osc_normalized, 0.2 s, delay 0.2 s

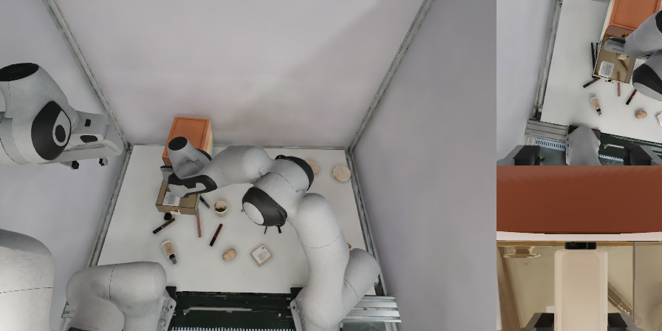R 460 200 115, 0 -1 -100, -8 -100 1, 32. L 249 367 574, 0 0 -100, 17 -99 0, 58. Camera -165 -30 1181, 56 -2 -83, 0 -100 2

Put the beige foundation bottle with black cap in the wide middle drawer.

[0.000, 0.000, 0.000, 0.000, 0.000, 0.000, 0.30, 0.000, 0.000, 0.000, 0.000, 0.000, 0.000, -0.50]
